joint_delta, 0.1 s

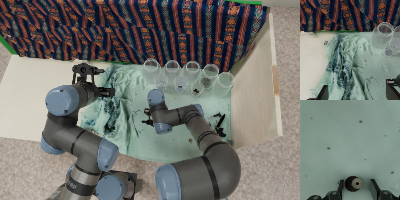R joints 110 -74 123 -139 -90 200, 399 69 15, 0 0 -100, 1 100 0, 43. L joints 72 -127 112 -102 -80 -17, 373 287 423, 48 2 -88, 2 -100 -2, 87. Camera 69 0 1186, 34 10 -93, 12 -99 -6

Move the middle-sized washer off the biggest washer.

R500499500501500500497
